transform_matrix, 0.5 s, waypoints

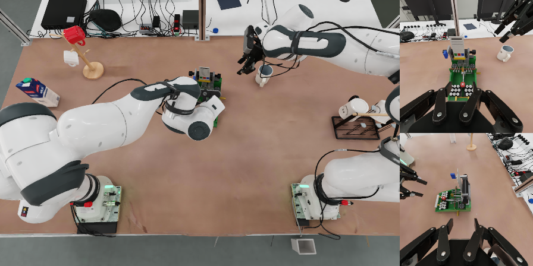R 551 -168 244, 6 48 -87, 99 -13 -1, 61. L 384 -4 202, 69 -10 -72, -12 -99 2, 60. Camera -88 20 1054, 35 1 -94, 0 -100 -1
right matrix: 0.114 0.992 0.055 0.551 0.867 -0.126 0.481 -0.168 0.484 -0.007 -0.875 0.244; gripper: 0.061
left matrix: 0.713 -0.121 0.690 0.384 -0.075 -0.992 -0.097 -0.004 0.697 0.018 -0.717 0.202; gripper: 0.060

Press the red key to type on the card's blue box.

right matrix: 0.115 0.992 0.056 0.552 0.867 -0.128 0.481 -0.168 0.484 -0.007 -0.875 0.243; gripper: 0.060
left matrix: 0.735 -0.123 0.667 0.372 -0.089 -0.992 -0.085 0.004 0.673 0.003 -0.740 0.208
